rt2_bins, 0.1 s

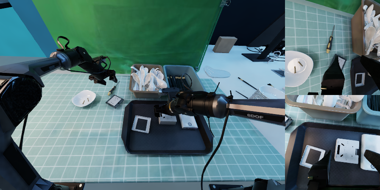R 323 -98 82, 47 3 -88, 12 -99 3, 99. L 479 216 134, 38 -30 -87, -4 -95 31, 66. Camera 16 32 521, 68 -1 -73, 1 -100 2

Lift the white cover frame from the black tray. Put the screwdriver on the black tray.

0 126 133 127 127 130 142 0 133 131 123 139 124 118 90
